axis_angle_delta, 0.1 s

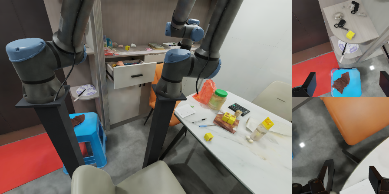R 303 -513 279, 8 -1 -100, -20 -98 -1, 60. L 378 368 672, 50 0 -86, 2 -100 1, 87. Camera -565 -3 620, 79 -24 -57, -22 -97 11

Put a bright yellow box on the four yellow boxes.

right position: 6.6 4.2 1.0; rotation: -0.06 -0.08 1.00 7.0; gripper: 6.0
left gripper: 8.7
